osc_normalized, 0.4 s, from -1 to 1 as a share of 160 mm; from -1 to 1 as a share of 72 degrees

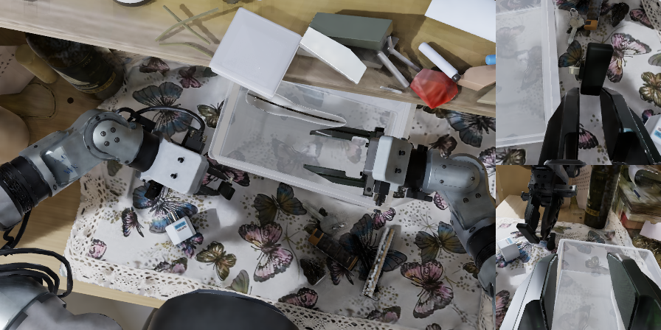R 285 -44 152, 1 99 -16, 99 1 10, 36. L 223 74 94, -12 -79 -60, -97 22 -9, 16. Camera 148 12 832, 15 3 -99, 22 -98 0

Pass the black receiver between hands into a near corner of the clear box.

[-0.156, 0.255, 0.015, 0.004, 0.038, 0.230, 0.10, 0.019, -0.006, 0.090, -0.233, 0.018, 0.323, 1.00]
